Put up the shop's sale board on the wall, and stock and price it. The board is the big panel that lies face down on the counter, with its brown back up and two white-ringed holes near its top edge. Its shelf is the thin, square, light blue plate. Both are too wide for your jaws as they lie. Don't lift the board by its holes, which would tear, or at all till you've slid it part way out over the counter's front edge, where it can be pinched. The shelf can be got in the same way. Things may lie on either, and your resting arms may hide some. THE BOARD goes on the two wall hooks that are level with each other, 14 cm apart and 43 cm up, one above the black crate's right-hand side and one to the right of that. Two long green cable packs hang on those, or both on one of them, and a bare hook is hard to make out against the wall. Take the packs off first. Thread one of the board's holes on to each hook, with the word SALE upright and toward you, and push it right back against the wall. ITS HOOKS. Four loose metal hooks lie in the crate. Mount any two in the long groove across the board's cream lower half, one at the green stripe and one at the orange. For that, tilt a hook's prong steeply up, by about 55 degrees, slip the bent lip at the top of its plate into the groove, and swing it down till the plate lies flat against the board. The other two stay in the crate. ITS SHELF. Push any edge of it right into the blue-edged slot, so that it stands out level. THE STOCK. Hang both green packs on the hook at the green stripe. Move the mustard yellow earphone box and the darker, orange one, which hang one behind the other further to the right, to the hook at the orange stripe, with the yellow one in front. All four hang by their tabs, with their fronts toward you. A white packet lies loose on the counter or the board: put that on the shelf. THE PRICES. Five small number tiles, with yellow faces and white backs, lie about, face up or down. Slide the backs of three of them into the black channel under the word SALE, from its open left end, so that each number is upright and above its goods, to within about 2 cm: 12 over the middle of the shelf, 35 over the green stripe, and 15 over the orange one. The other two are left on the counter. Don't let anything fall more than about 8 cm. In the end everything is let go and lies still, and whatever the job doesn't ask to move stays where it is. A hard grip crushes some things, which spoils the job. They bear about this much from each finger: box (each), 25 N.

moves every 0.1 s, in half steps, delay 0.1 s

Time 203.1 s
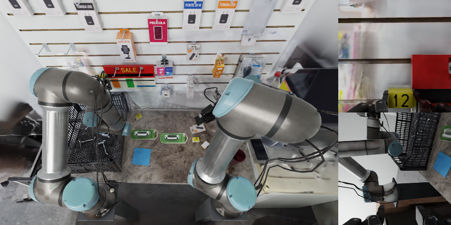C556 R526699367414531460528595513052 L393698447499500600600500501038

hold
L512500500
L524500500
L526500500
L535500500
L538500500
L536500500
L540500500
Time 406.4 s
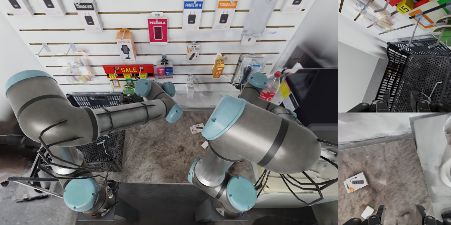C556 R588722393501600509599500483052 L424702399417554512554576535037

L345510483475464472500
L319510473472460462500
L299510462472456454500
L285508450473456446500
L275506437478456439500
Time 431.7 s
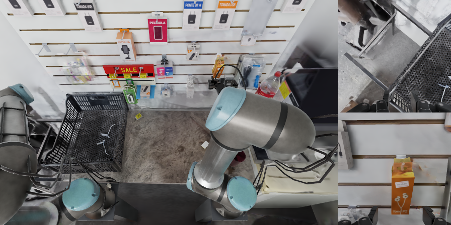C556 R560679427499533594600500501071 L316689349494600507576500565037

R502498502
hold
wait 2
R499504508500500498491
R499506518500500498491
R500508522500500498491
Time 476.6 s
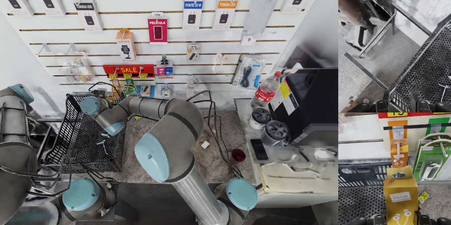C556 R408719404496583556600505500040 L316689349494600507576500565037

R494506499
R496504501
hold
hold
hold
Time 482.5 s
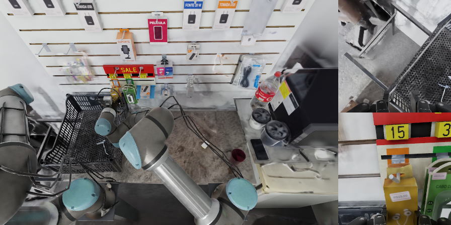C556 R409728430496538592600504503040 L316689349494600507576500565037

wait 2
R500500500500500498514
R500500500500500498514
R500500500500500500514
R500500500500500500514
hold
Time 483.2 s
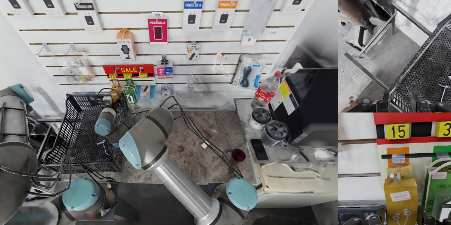C556 R409728430496539592600504503054 L316689349494600507576500565037

hold
hold
hold
hold
hold
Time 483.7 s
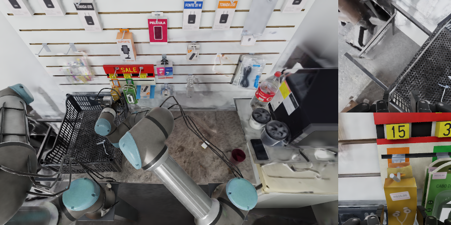C556 R409728430496539592600504503054 L316689349494600507576500565037

hold
hold
hold
hold
hold
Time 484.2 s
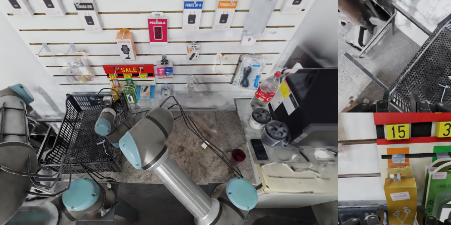C556 R409728430496539592600504503054 L316689349494600507576500565037

hold
hold
hold
hold
hold
R499486468
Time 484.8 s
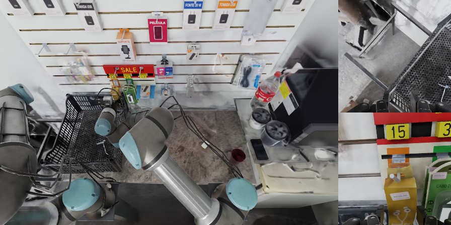C556 R409728430496539592600504503054 L316689349494600507576500565037

R500456399
R505428329
R510418312
R510434348
R510456399
R507474444
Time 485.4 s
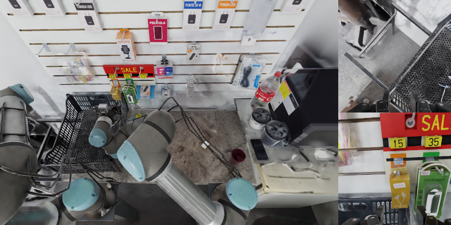C556 R409719408496539592600504503054 L316689349494600507576500565037

R503486471
R502492486
R501496494
hold
hold
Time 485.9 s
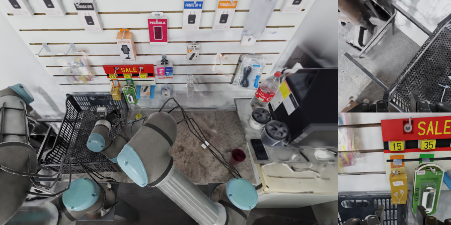C556 R410717405496539592600504503054 L316689349494600507576500565037

hold
hold
hold
hold
hold
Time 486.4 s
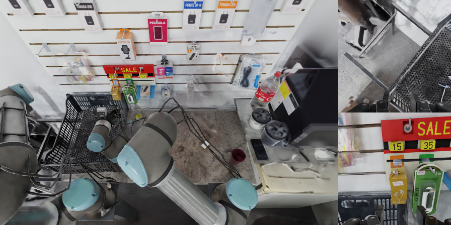C556 R410717405496539592600504503054 L316689349494600507576500565037

hold
hold
hold
hold
hold
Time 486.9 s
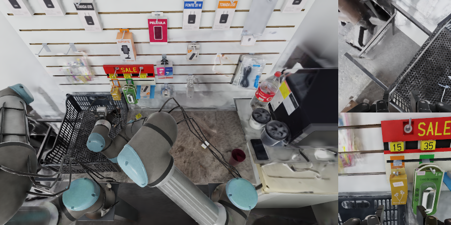C556 R410717405496538592600504503054 L316689349494600507576500565037

hold
hold
hold
hold
hold
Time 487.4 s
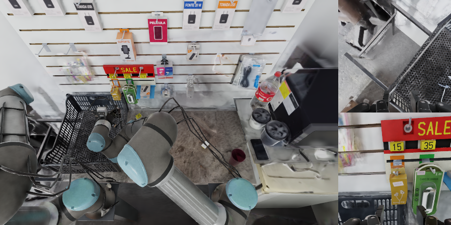C556 R410717405496539592600504503054 L316689349494600507576500565037

done
